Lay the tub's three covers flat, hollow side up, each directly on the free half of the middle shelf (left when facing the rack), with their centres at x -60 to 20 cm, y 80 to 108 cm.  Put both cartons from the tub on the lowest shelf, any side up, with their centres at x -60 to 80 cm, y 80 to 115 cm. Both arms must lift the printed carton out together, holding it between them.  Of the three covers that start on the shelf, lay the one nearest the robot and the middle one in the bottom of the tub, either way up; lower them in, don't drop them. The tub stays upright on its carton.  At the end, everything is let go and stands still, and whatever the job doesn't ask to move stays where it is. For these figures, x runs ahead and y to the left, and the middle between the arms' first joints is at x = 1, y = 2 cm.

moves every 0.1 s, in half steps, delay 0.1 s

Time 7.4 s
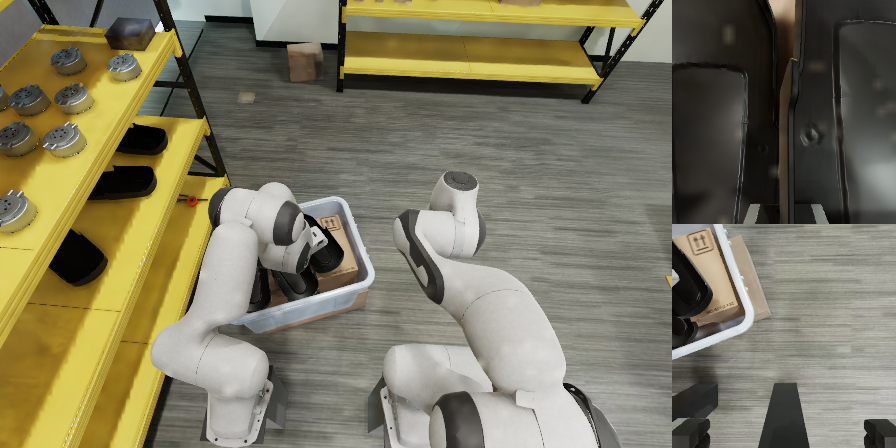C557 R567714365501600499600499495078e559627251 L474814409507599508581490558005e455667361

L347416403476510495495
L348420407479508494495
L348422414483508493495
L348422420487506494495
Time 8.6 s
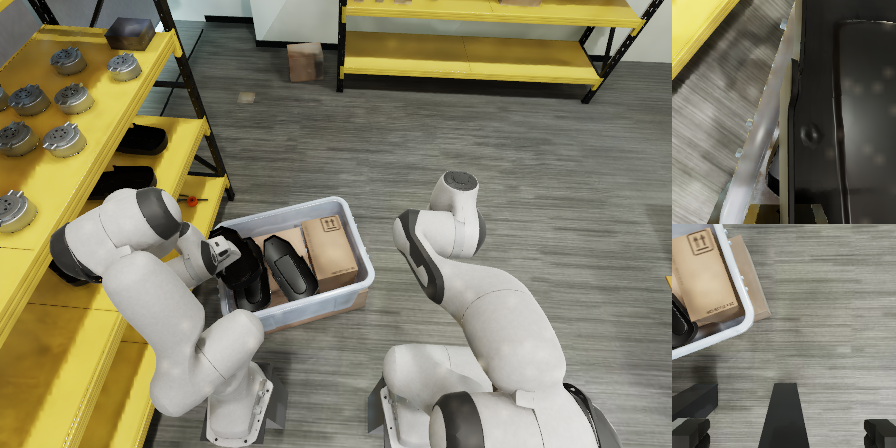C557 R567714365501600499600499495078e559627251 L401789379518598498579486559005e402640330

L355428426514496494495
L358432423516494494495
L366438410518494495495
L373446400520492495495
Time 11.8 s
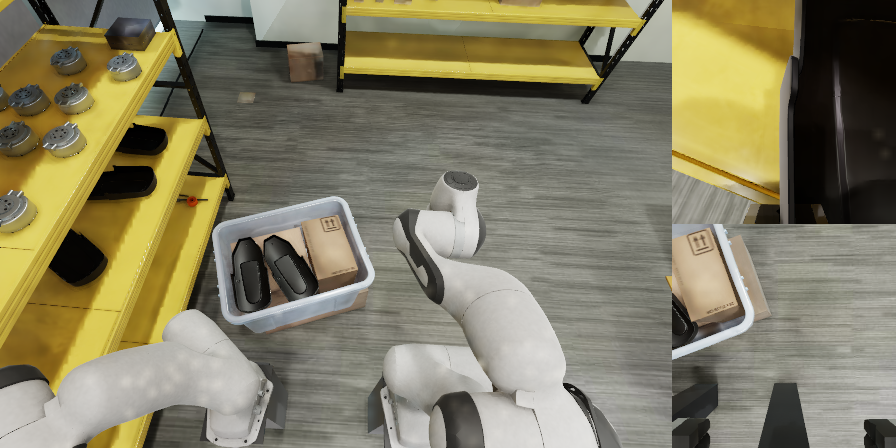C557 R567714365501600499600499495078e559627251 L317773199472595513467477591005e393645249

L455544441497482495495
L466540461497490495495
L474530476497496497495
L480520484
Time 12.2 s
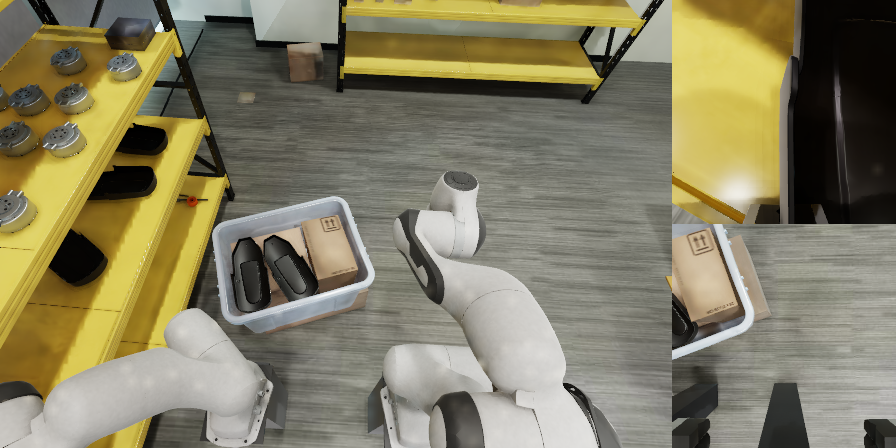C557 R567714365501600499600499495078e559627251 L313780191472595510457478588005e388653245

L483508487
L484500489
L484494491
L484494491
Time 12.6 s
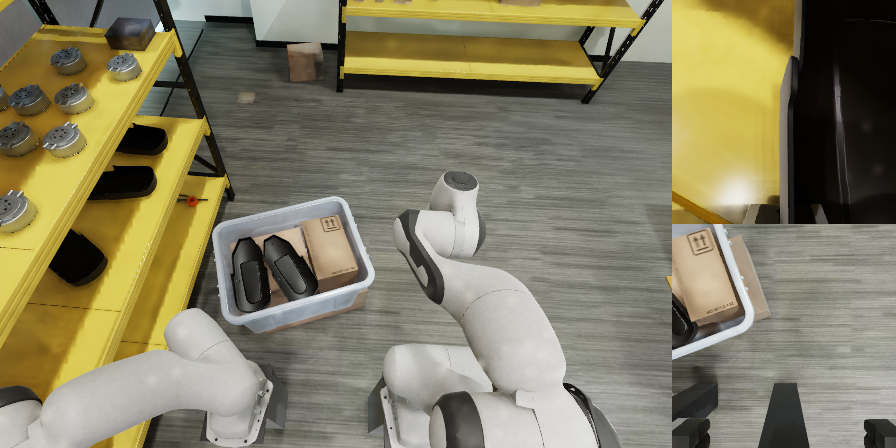C557 R567714365501600499600499495078e559627251 L312783191472596510456479587005e386656244

L486494492
L488496492
L493498496
hold
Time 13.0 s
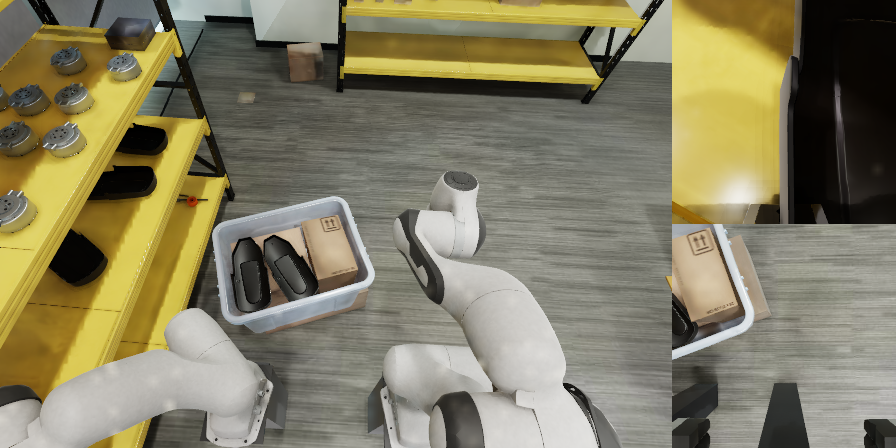C557 R567714365501600499600499495078e559627251 L310781189472596508456480588005e386656244

hold
hold
hold
hold
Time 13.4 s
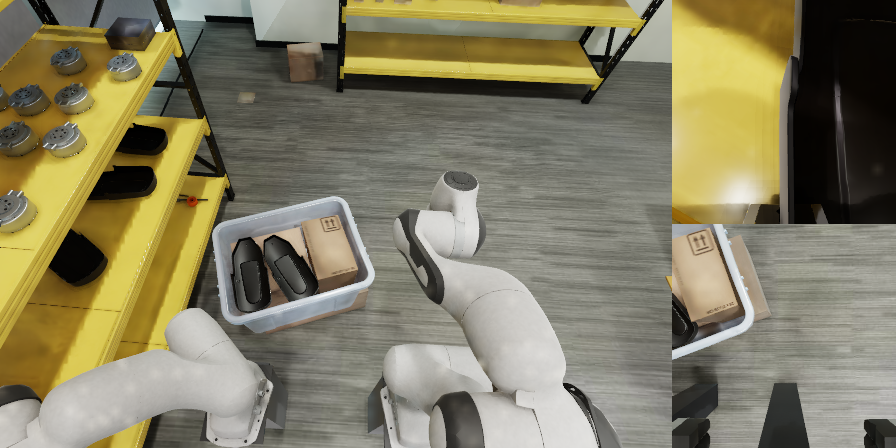C557 R567714365501600499600499495078e559627251 L310782189473596508456481588005e385656244

hold
hold
L500498500502500501525
L500498500502498501525
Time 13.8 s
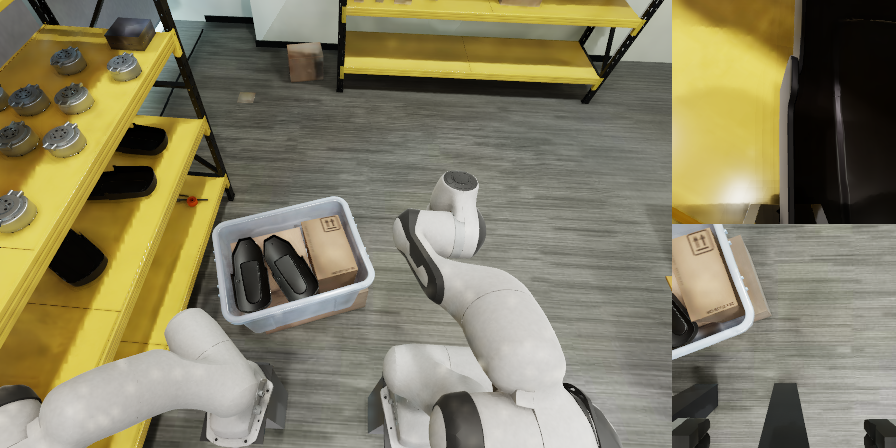C557 R567714365501600499600499495078e559627251 L310782189473596508457480588006e385656244

L502498501500498500522
hold
L504502501
L504502501
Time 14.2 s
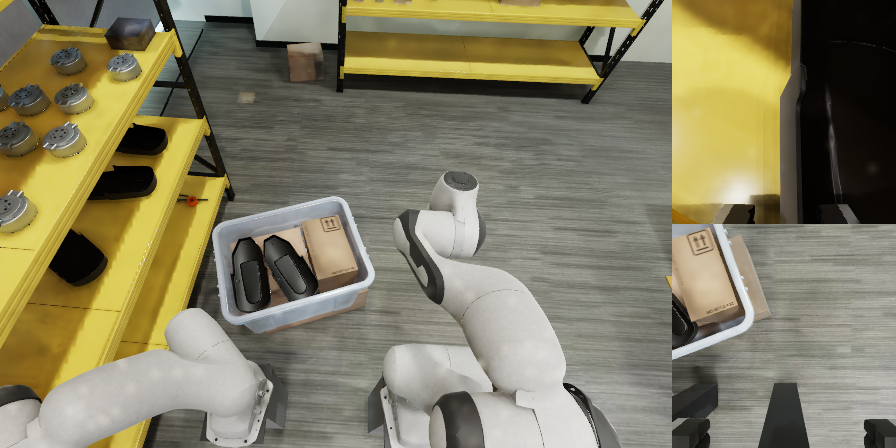C557 R567714365501600499600499495078e559627251 L310782189473596508456480588030e385656244

L504502501
L506484500495498511500
L509466498489496522500
L513452498484494533500
L519440499483494537500
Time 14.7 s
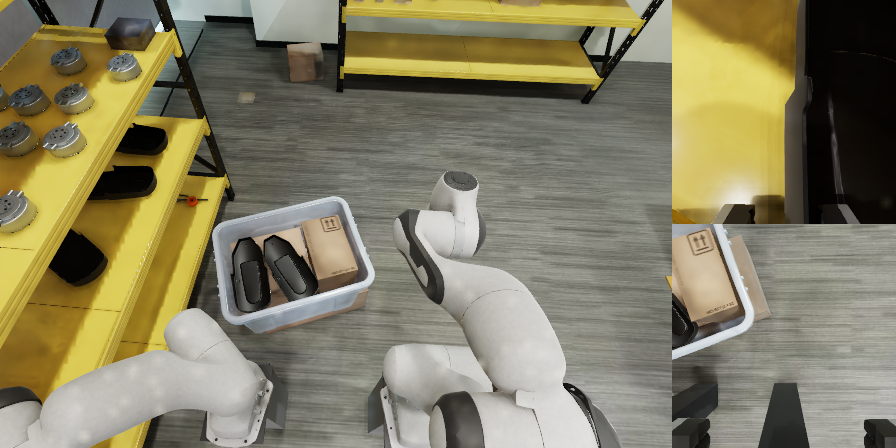C557 R567714365501600499600499495078e559627251 L309780188468594505455480587030e387656243

L524442503485496531500
L526446505487496523500
L544450528488502507500e537448523
L562452552489508495500e523432557
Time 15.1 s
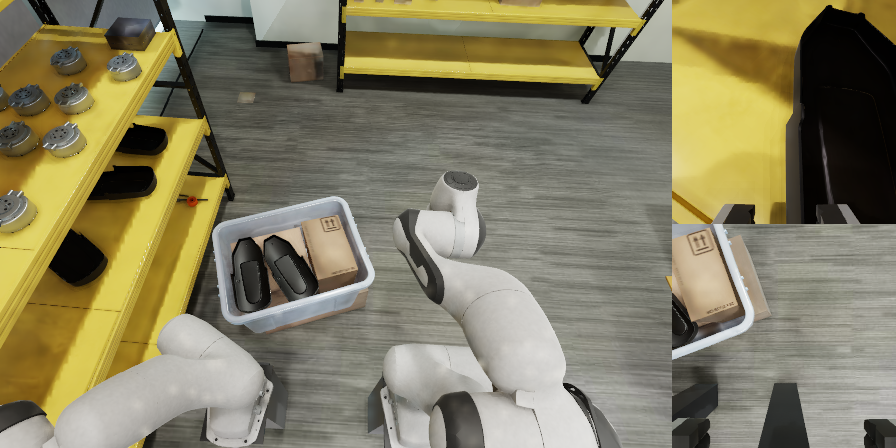C557 R567714365501600499600499495078e559627251 L311774187453588498456478587030e395651241

L582456583485518475500
L594454605480524461500
L599462623478530454500
L598468635481530453500
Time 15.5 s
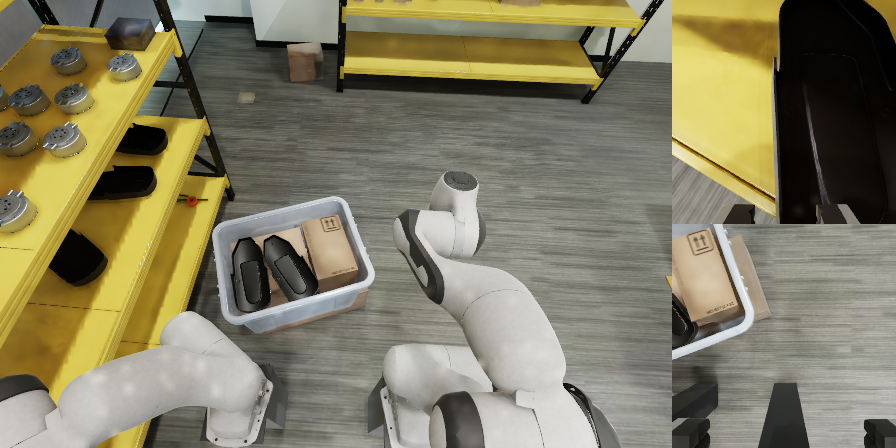C557 R567714365501600499600499495078e559627251 L320772195464593496462489592030e395645249

L596482643481532457500
L595496645485532460500
L591510650485532464500
L588520655487534467500
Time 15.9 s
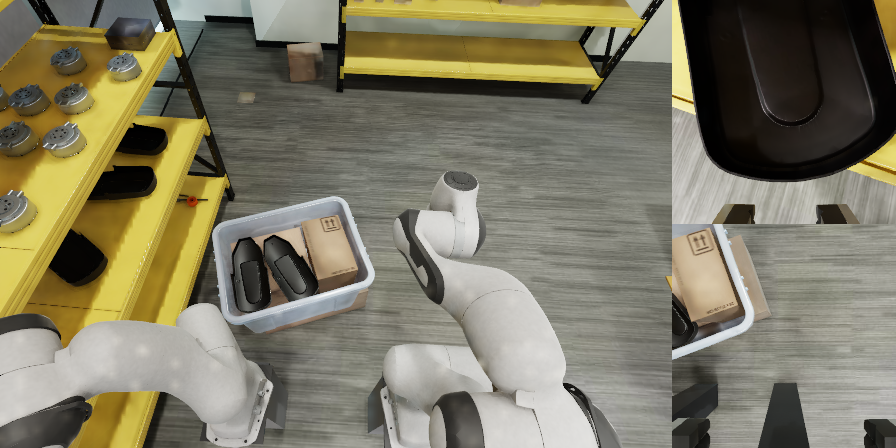C557 R567714365501600499600499495078e559627251 L331771215486599491477506597030e393636267

L582528660489534474500
L577534664489534480500
L572538665492534485500
L573542663493534488500
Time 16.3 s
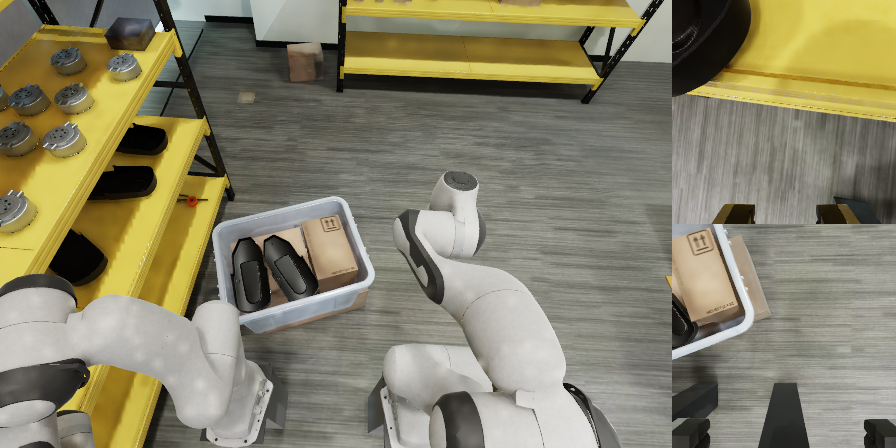C557 R567714365501600499600499495078e559627251 L343777239500599486496514599030e391634282

L572544659495532490500
L569550654494532492500
L571554650493532494500
L571560648495532494500
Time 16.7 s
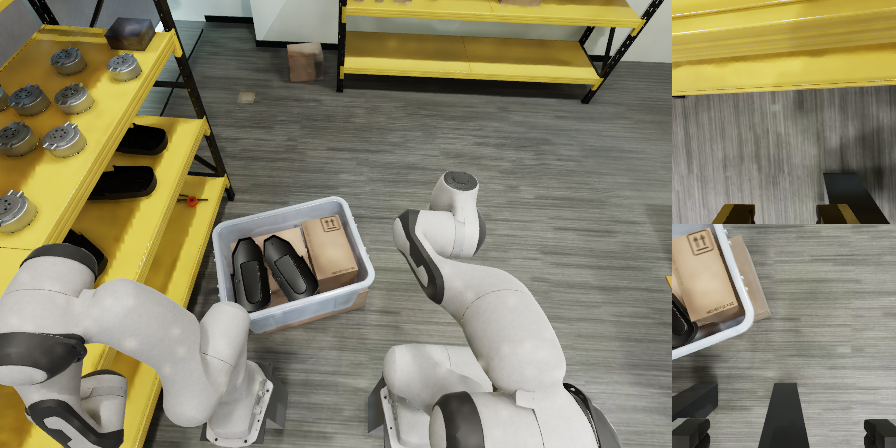C557 R567714365501600499600499495078e559627251 L353783264505599485514514598030e390634295

L574564647497530497500
L576564645497530497500
L579562642499528498500
L581560643498528499500
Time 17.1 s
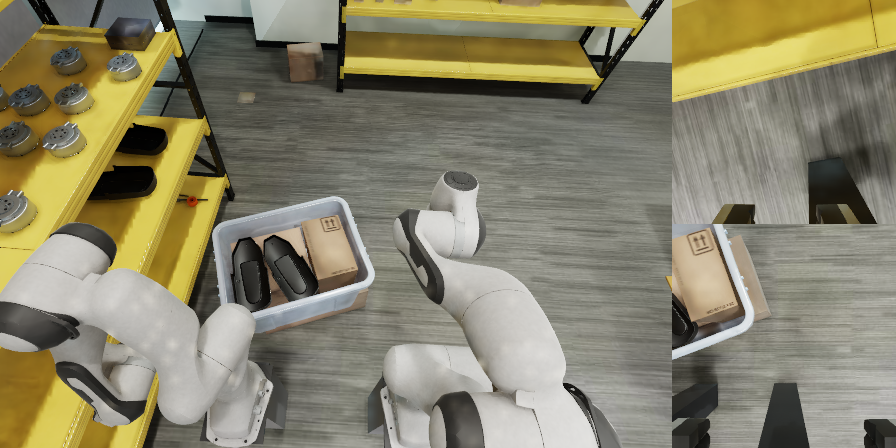C557 R567714365501600499600499495078e559627251 L364791288506599484530513595030e388638308

L585556642500528500500
L590554639502528501500
L597550637504528501500
L601546632505526504500
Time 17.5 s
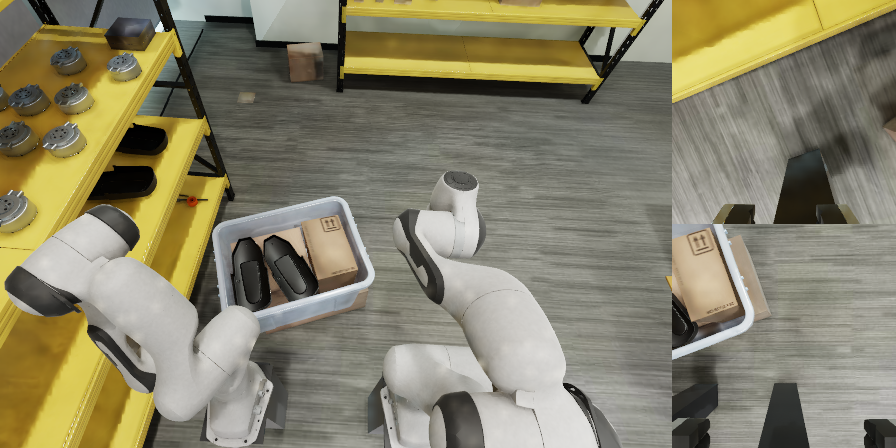C557 R567714365501600499600499495078e559627251 L377799311506599485544511589030e387645323

L606540629507526504500
L608538628509524505500
L613534627511524505500
L615532628511524505500e580546605
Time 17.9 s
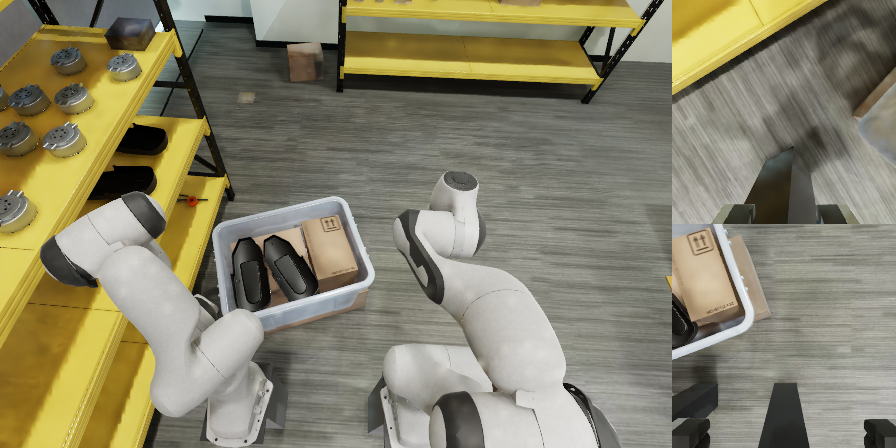C557 R567714365501600499600499495078e559627251 L394803332504599489556507583030e393650337

L620532625513522506500e593544600
L623530622513522506500
L627528621515524506500
L630530619515524505500
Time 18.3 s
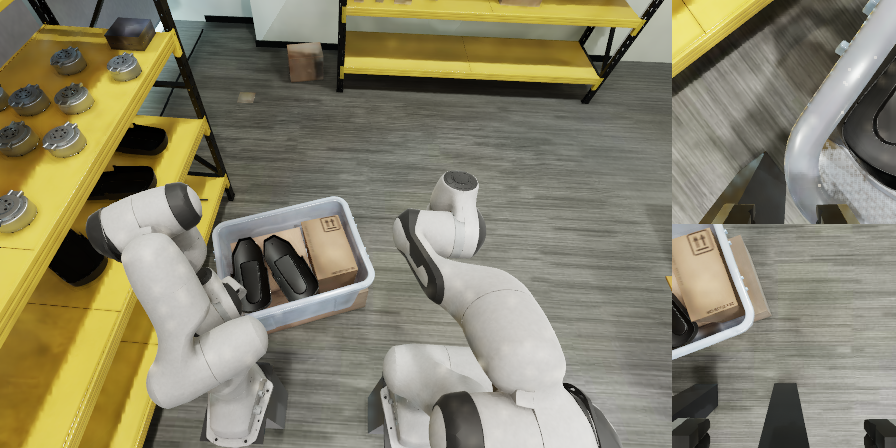C557 R567714365501600499600499495078e559627251 L413806351502600495565503576030e407654350

L629532615517522505500
L631536616517520505500
L629546609517518505500
L627556606517516505500
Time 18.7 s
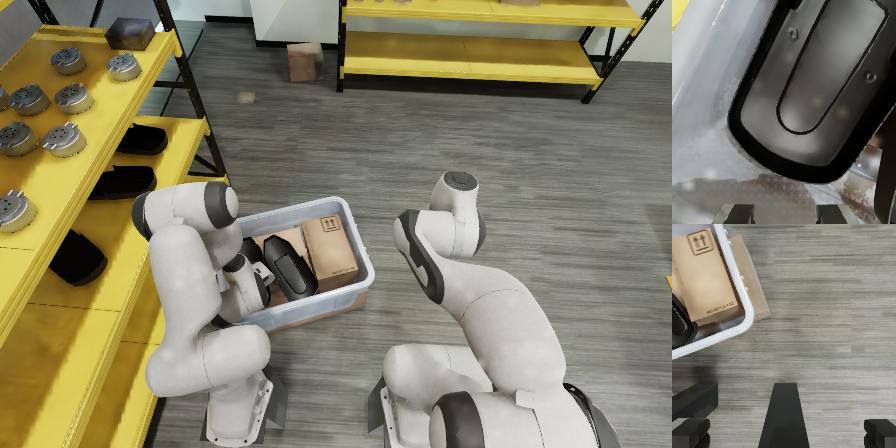C557 R567714365501600499600499495078e559627251 L433809368501600502575497567030e424658358

L607570590515514506500
L588582576515510506500
L551588553511506505500
L521588535508502507500
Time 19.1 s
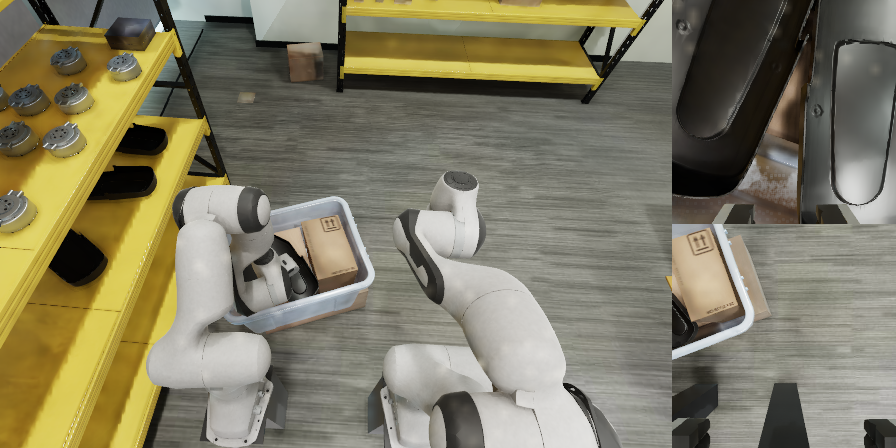C557 R567714365501600499600499495078e559627251 L452815382502600509580493559030e439666363

L498568520505498506500e521574527
L490544514505498506500
L491522510505500506500
L495508509505500504500
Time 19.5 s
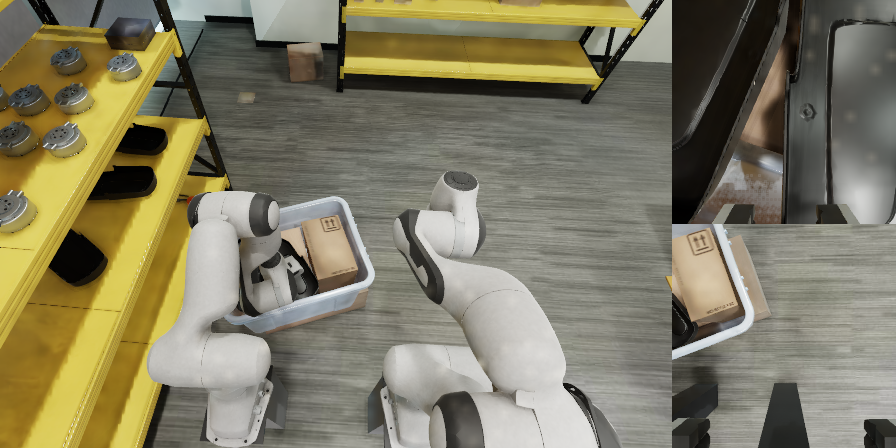C557 R567714365501600499600499495078e559627251 L453825384501600509580494560030e442675367

L500502508505500504500
L500502506
L499502504
L499504502
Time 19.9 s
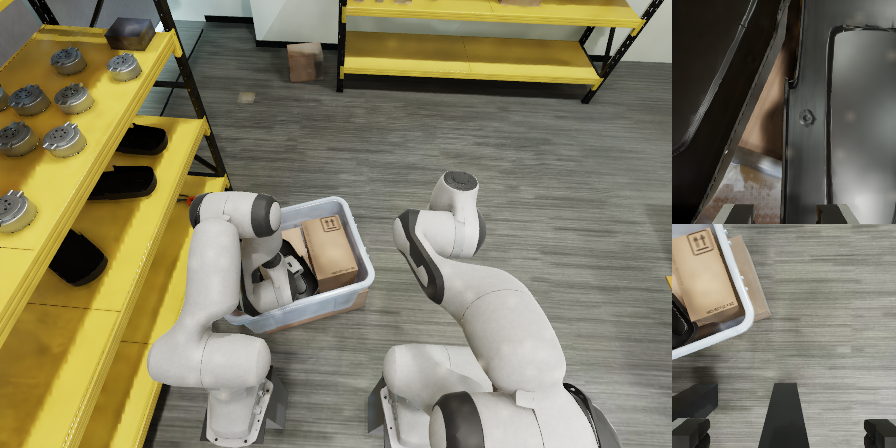C557 R567714365501600499600499495078e559627251 L453824385499599511580494560030e443676367

L500504500
L498506499
L498504499
hold
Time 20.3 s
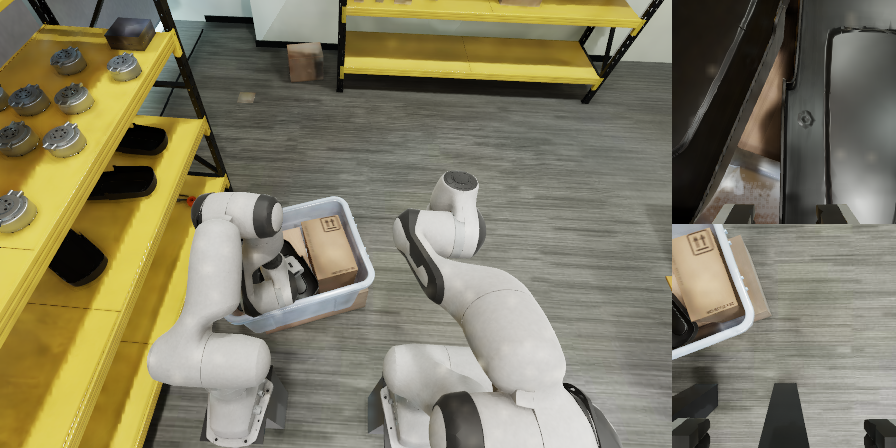C557 R567714365501600499600499495078e559627251 L453825385499599511580494559030e444676367

hold
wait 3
L499516502501502498500
L499532504501504498500
L498546506
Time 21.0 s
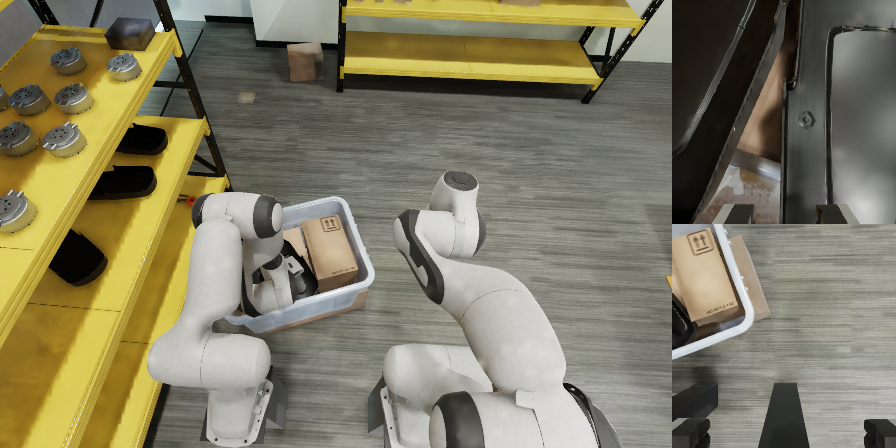C557 R567714365501600499600499495078e559627251 L453826385499599512580494559030e444678368

L496554505
L498558508
L498556508
L498540508
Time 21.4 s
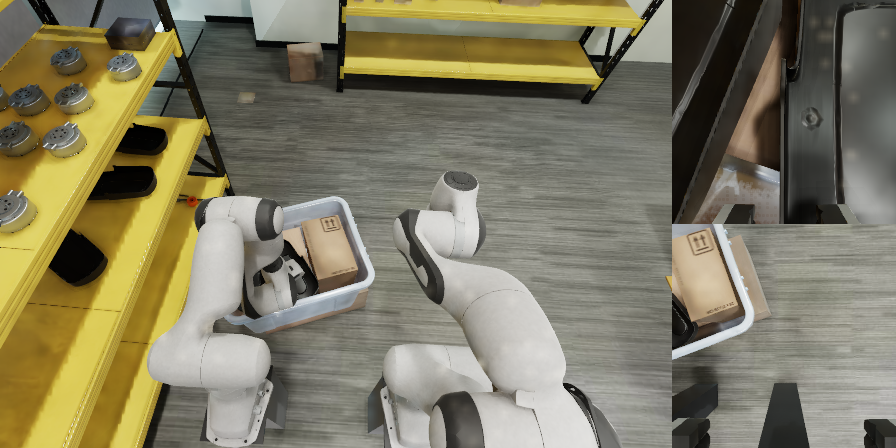C557 R567714365501600499600499495078e559627251 L453832386499599511581494558030e444684369

L498524508
L498510506
L498500506
L498496506
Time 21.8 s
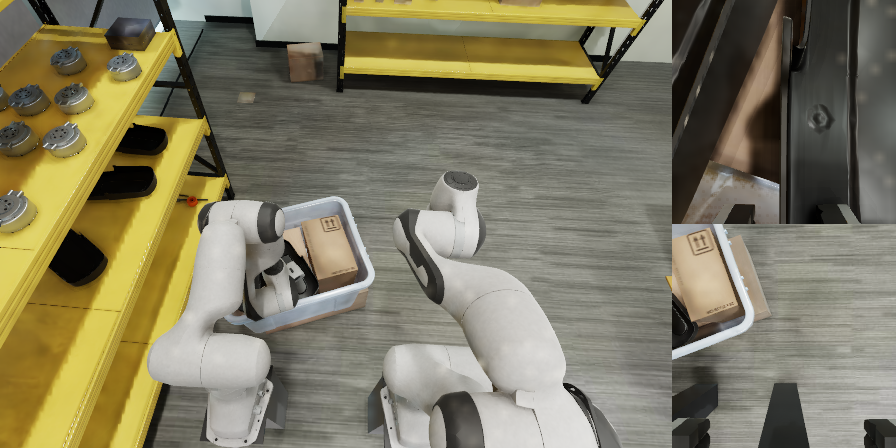C557 R567714365501600499600499495078e559627251 L453837386499599512581494559030e444688370

L499496504
L497496503
L498496501
hold
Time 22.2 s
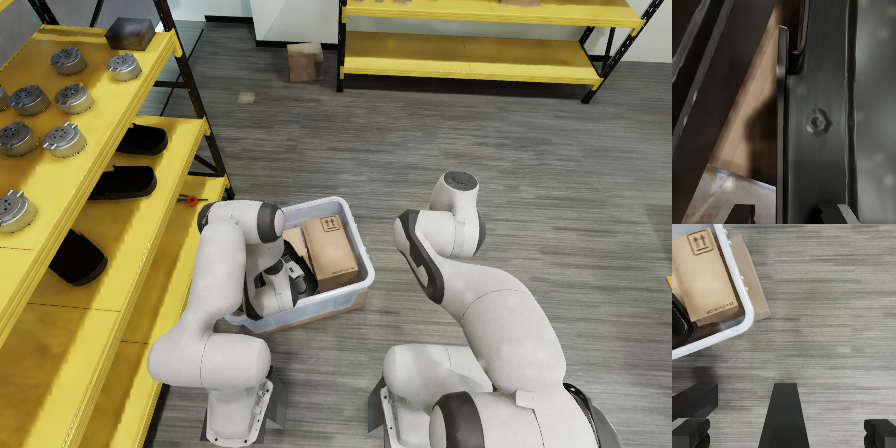C557 R567714365501600499600499495078e559627251 L453837386499599512581494559030e443688370

hold
L502496499
L502496499
L504496499
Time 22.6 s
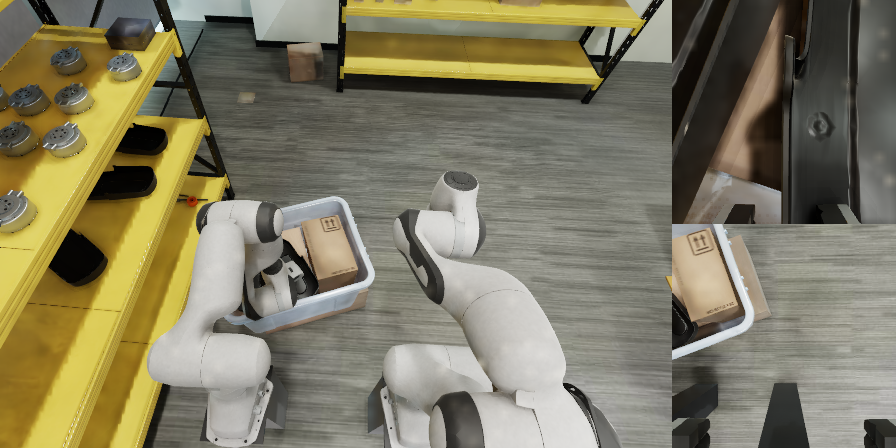C557 R567714365501600499600499495078e559627251 L452837387499599512581493558030e443688370

L502496499500500500470
L502496499500500500470
L500498500500500500486
L501498498498500499490
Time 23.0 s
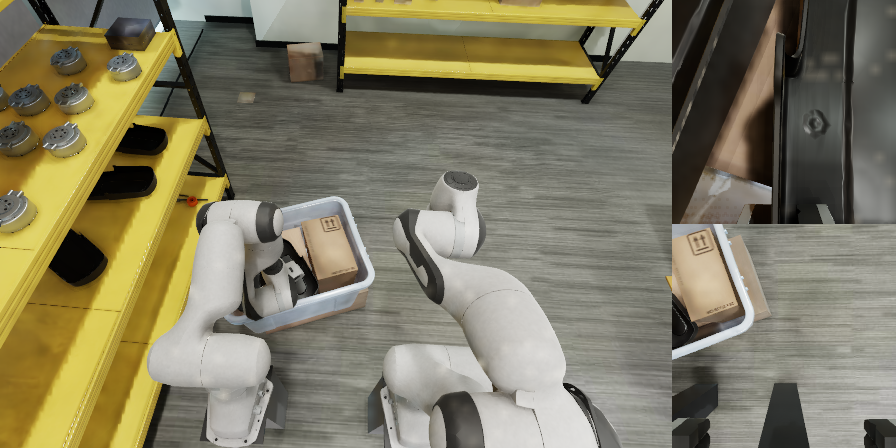C557 R567714365501600499600499495078e559627251 L453836387500599512581493558010e443688370

L501498498498500499491
L501500498498500499491
L501492498
L501484498501500496491
L497466503502504494491
L494450507503506490493
L479424523503514490495
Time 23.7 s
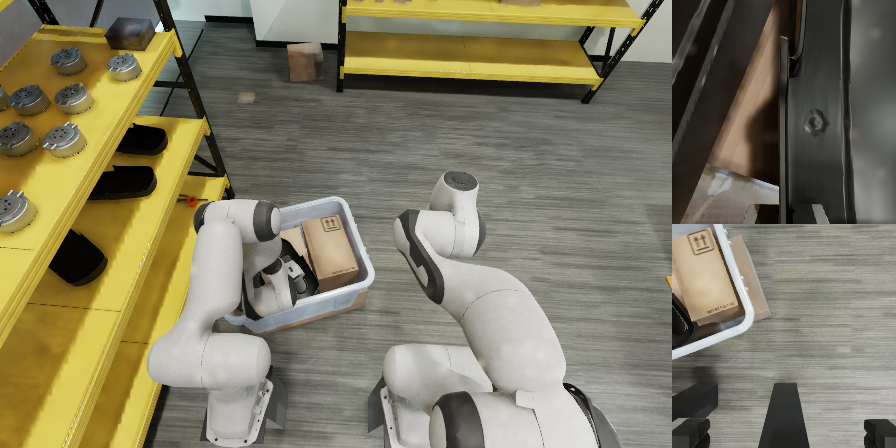C557 R567714365501600499600499495078e559627251 L453835387501599512582492557006e440687370

L467398534501520488495
L449374554497530489495
L435356564491536489495
L417346569488542492495
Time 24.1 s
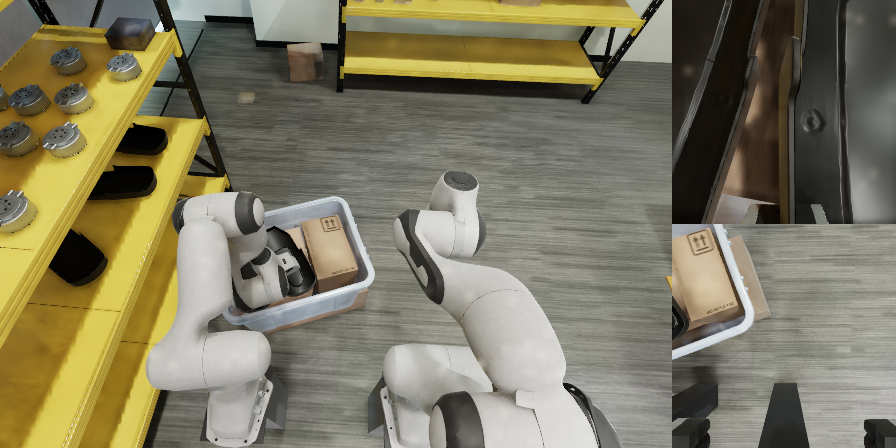C557 R567714365501600499600499495078e559627251 L448825393508599513587486548005e431676367

L405344568485546494495
L389352553485546495495
L378362539485544495495
L365386506485536494495
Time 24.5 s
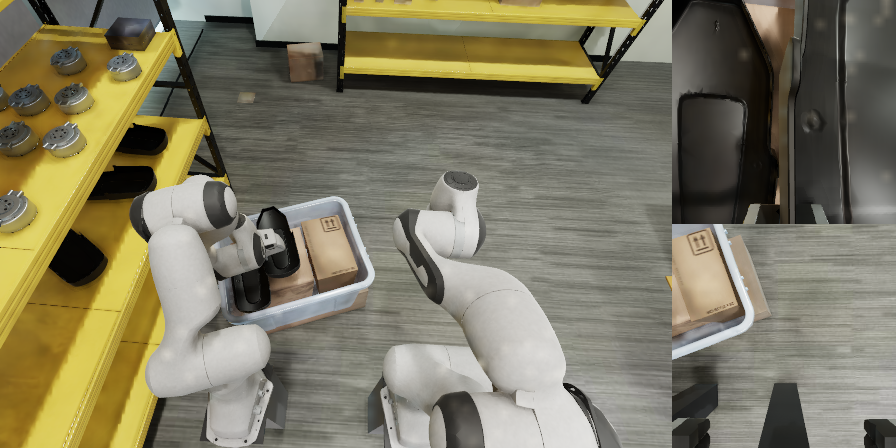C557 R567714365501600499600499495078e559627251 L434804405515599503595484528005e420656356

L360406480488528490495
L366436440491516487495
L373458408496506486495
L388480377501496484495e416468409
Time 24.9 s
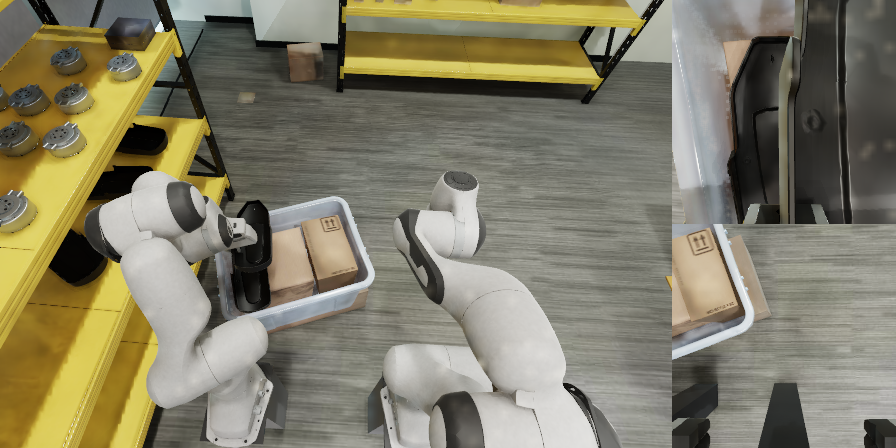C557 R567714365501600499600499495078e559627251 L411790402520598496597481515005e409645342

L402492359503488482495e418474403
L419500351508482479495
L428504354513478479495
L442508364518478480495
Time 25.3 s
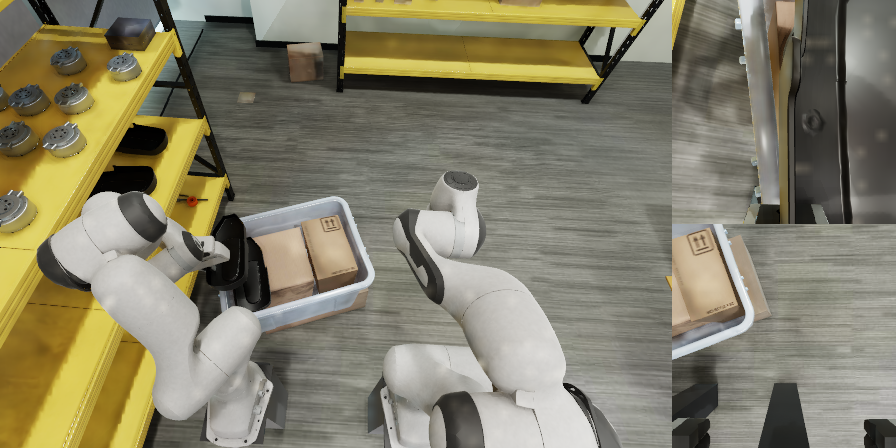C557 R567714365501600499600499495078e559627251 L394790382530595499594470519005e394643328

L453512376522478483495
L468518390526478483495
L481526403528478481495
L493534417533478479495
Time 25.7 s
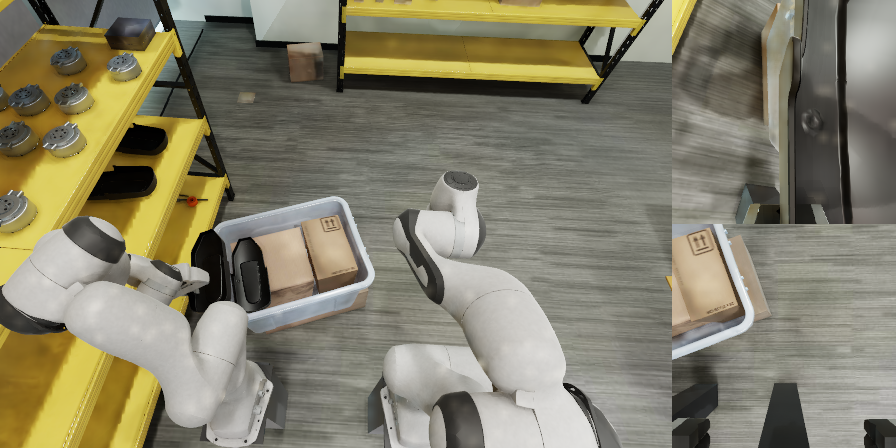C557 R567714365501600499600499495078e559627251 L384791361539592511588460524005e383643310

L501540427538478478495
L507542433545478476495
L512542437549476475495
L514538437555472475495
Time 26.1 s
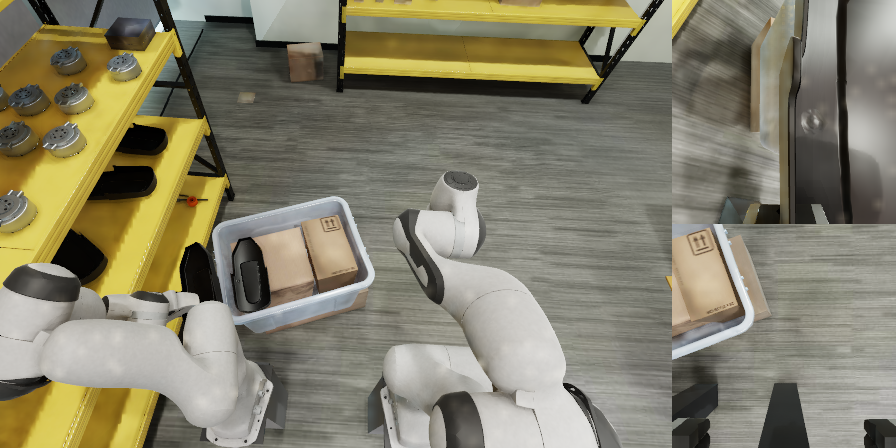C557 R567714365501600499600499495078e559627251 L383795346546584530582447523005e374650286

L515534436560470474495
L498518422557462475495
L480504406551454475495
L444486392533446480495
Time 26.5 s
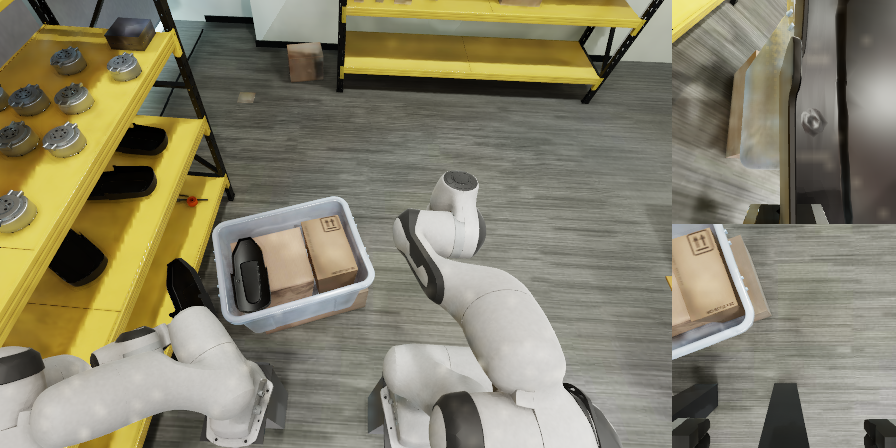C557 R567714365501600499600499495078e559627251 L383798333548567557572433519005e374662255

L415472383513444485495
L394460385493444488495e579436471
L385448389478446489495e557402527
L379436394466450488495
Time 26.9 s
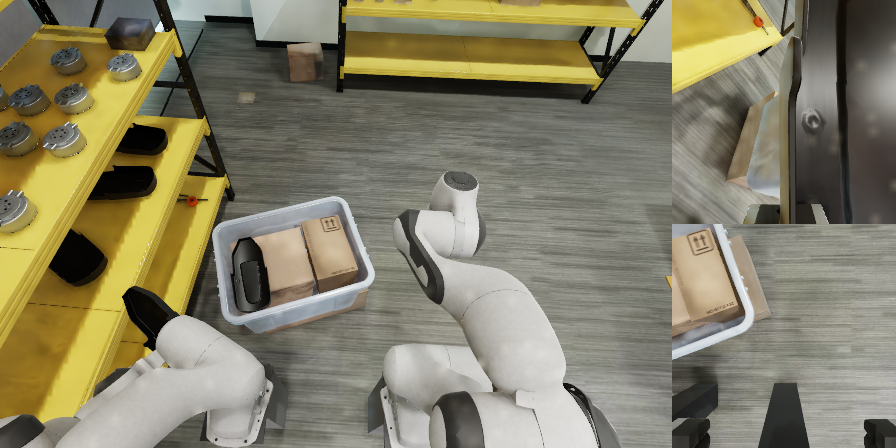C557 R567714365501600499600499495078e559627251 L371796314529558576559427533005e389663236

L377426393458454488495
L375422392452452486495
L376424391453448484495e515386627
L373432392450444485495e504406628
